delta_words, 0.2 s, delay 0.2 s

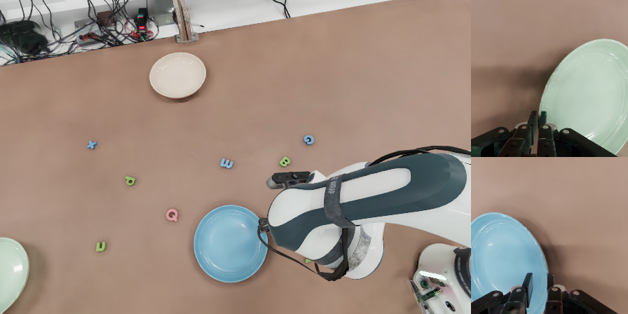R 79 696 85, -42 90 -10, 88 43 21, 18. L -715 701 -57, 43 90 6, 88 -43 20, 3. Camera 747, 0 92 38, 100 0 0

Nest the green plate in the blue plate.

R right 47 up 45 away 79 tipaway 5 ccw 14 tipright 9 open 43 L right 94 up 47 away 64 tipaway 2 ccw 1 close 3
